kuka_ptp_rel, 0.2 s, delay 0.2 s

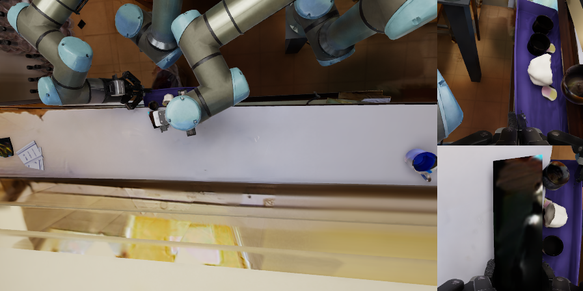R joints -154 -98 102 -112 -93 -163, -329 84 345, -8 29 -95, 99 16 -4, 48. L joints 225 -130 121 -62 -68 37, -252 243 296, -6 -49 -87, -99 -6 10, 3. Camera -248 -193 1177, -22 21 -95, -5 -98 -20

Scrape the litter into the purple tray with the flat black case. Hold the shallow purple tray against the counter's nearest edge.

R: PTP_REL {A1 -0.90, A2 -0.57, A3 0.49, A4 0.06, A5 0.27, A6 -0.86}
R: GRIP(7.9)
L: GRIP(0.2)
